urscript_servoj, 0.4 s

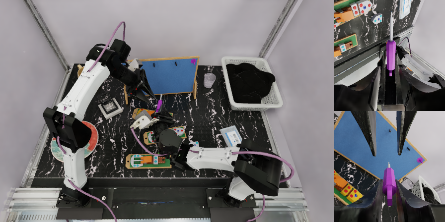R joints 64 90 42 53 49 -48, 300 -10 242, 96 27 7, 15 -70 69, 17. L joints -22 118 128 -81 41 -38, 332 32 274, -1 -70 -71, 16 -70 69, 29. Camera -124 -21 889, 54 -2 -84, 0 -100 2
servoj([1.1242, 1.5717, 0.7355, 0.9231, 0.8480, -0.8313]) # right
rq_move(205) # right
servoj([-0.3793, 2.0641, 2.2330, -1.4056, 0.7220, -0.6671]) # left
rq_move(167) # left

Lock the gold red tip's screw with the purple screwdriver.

servoj([1.0017, 1.5555, 0.8406, 0.4933, 0.6177, -0.7519]) # right
rq_move(253) # right
servoj([-0.3515, 2.0701, 2.1281, -1.2589, 0.7229, -0.4061]) # left
rq_move(187) # left
